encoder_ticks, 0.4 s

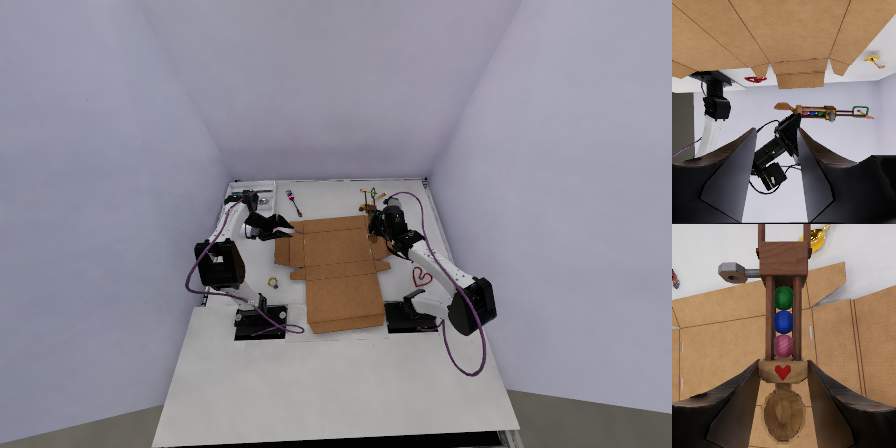R joints 24 67 46 -15 10 28, 323 -173 177, 81 17 -57, 0 -96 -29, 40. L joints 2 96 79 -76 38 -82, 290 185 193, -1 -62 -79, 100 -6 3, 37. Camera -167 16 957, 54 -3 -84, -3 -100 1
2323,2815,2575,1883,2163,2362,40,2069,3144,2951,1178,2482,1115,37

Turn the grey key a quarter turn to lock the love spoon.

2177,2858,2581,1893,2039,2197,0,2069,3145,2951,1177,2482,1117,37
